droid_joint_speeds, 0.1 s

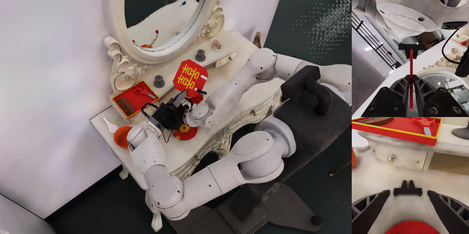R joints -16 -96 -24 -77 114 -6 -59, 465 188 165, 72 26 -64, 34 -94 0, 74. L joints 45 -21 -21 -87 73 -24 72, 395 150 415, 13 -96 26, 59 -13 -80, 5. Camera -124 614 1357, 41 -33 -85, -63 -77 0

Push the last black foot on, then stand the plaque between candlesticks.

[-0.03, -0.04, -0.01, 0.11, 0.00, 0.02, 0.06, 0.10, 0.00, 0.00, 0.00, 0.00, 0.00, 0.00, 0.00, 1.00]
